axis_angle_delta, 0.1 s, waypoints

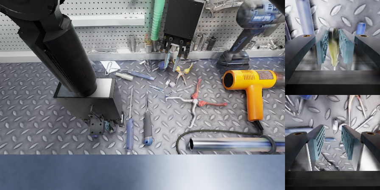R 493 -102 81, -22 10 -97, -45 -89 1, 27. L 264 95 59, 8 1 -100, 1 100 1, 18. Base. Head 0 55. Camera 112 0 434, 57 1 -82, 0 -100 -1

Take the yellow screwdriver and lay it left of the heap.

right position: 0.2 -0.4 -1.9; rotation: 0.65 -0.57 0.50 1.6; gripper: 2.7
left position: -1.9 0.2 -0.7; gripper: 0.0
base: 0.0 0.0 0.0
head: 0.1 -0.5
